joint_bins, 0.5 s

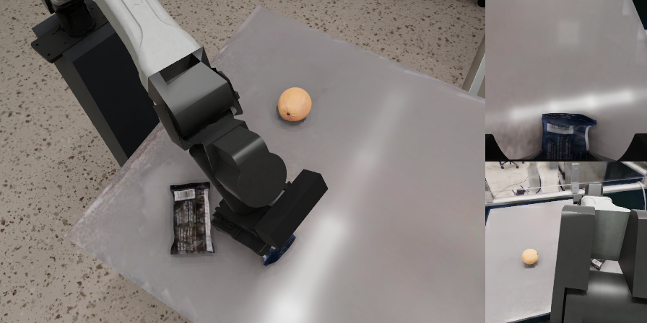R joints -11 139 116 -31 -8 -9, 569 -91 14, 59 2 -80, 2 -100 -1, 46. Camera 658 -235 556, -30 35 -89, 75 66 1

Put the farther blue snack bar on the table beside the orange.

131 102 129 100 129 128 4
